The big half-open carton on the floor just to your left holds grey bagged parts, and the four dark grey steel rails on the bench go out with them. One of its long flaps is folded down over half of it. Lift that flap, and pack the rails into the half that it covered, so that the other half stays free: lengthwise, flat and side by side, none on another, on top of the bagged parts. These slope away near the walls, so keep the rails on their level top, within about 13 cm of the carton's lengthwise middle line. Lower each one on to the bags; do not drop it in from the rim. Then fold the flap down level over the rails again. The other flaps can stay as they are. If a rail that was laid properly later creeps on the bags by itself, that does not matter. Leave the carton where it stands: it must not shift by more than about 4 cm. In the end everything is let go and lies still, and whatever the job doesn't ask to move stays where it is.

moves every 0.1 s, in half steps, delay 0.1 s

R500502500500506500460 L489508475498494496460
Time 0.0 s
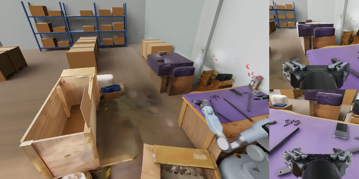C532 R899744582457557570585499553099e953699441 L699740568505528596600501495100e700750408

R502504502502510500460 L478516453496490492460
R496508500502516500460 L464530416495484486460e497486410
R498510502502524500479 L452536389493478482479e500478384
R492512500502526500491 L446544375489476483491
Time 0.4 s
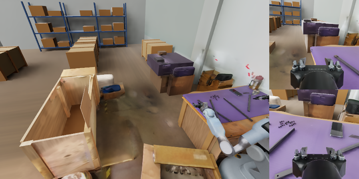C532 R900746583469556577592499539056e953700440 L690745551496532595599490508057e703750393

R492514500502530500500 L449544373491474482500
R490514499504532500500e502482508 L447542373491474480500e538482386
R488512499504530500500e501474518 L445542373491474480500e534468388
R490518497502530500500 L443542373489474483500
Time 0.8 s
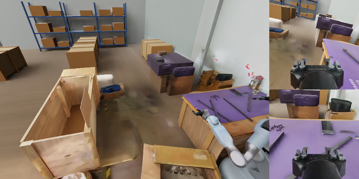C532 R901747584486554583598498518055e953698442 L680753529485538591594478525056e710748374

R494518500502530500500 L445546373491474480500
R492520498502530500500 L447544373491474480500e557470411
R492518500502532500500 L447546373491474482500e549454412
R492520498500532500500 L451552373489474481500
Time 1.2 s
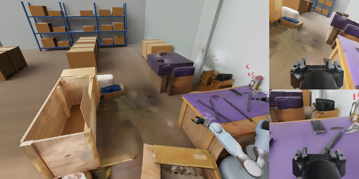C532 R901750585507551586600499493055e951691452 L669762504476547585584466543056e722744357

R494518500500530498500 L453558371489474479500
R496520500502530498500 L455558373491474482500e551454435
R496520500502532498500 L454560375491474482500e541440436
R498522500500532500500 L461570372489474479500
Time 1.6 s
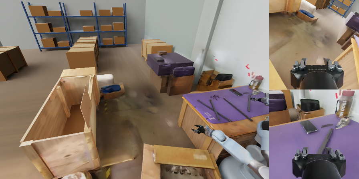C532 R901753585529550582594500466055e944680471 L659775476468557576567457561056e734736343

R500516504502532500500 L461570372491474480500
R502514506502530498500 L465574374491474480500e532446458
R500514504502526498500 L466574376491474480500e518436461
R504512504502524500500 L473582374489476481500
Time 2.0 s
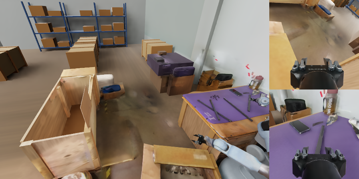C532 R901756585544548575586500449055e936676485 L653788455465565567550453572056e740729336

R504510504502522500500 L474582376489474481500
R502506504502516500500e462484540 L480586381491474480500e505456480
R500506502502512500500e466482530 L484586383491476480500e491448482
R504502502502510498500 L488590383489480481500
